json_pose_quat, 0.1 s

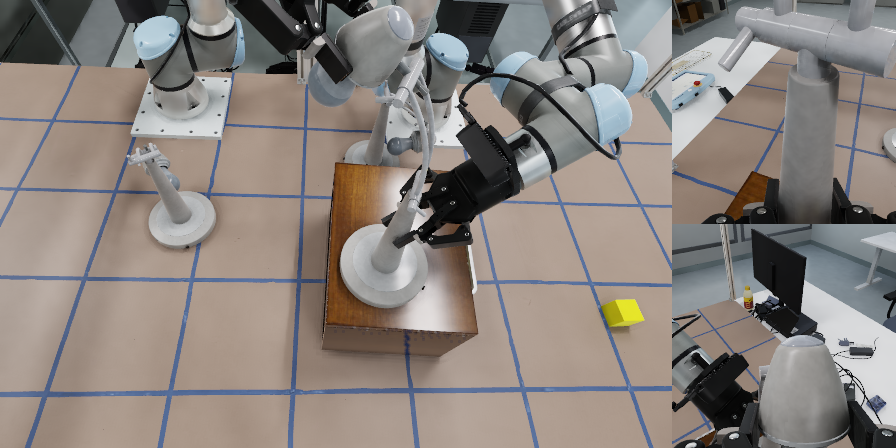R 570 66 613, 52 66 -53, 80 -59 5, 61. L 606 151 349, 30 -81 -50, -94 -35 -1, 35. Camera 869 26 825, -50 6 -87, 1 100 7
{"right": {"position": [0.570, 0.066, 0.613], "rotation": [0.198, -0.777, -0.404, -0.440], "gripper": 0.061}, "left": {"position": [0.606, 0.151, 0.349], "rotation": [0.282, 0.710, -0.497, 0.411], "gripper": 0.035}}

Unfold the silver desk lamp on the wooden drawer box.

{"right": {"position": [0.577, 0.083, 0.626], "rotation": [0.186, -0.770, -0.414, -0.448], "gripper": 0.021}, "left": {"gripper": 0.000}}
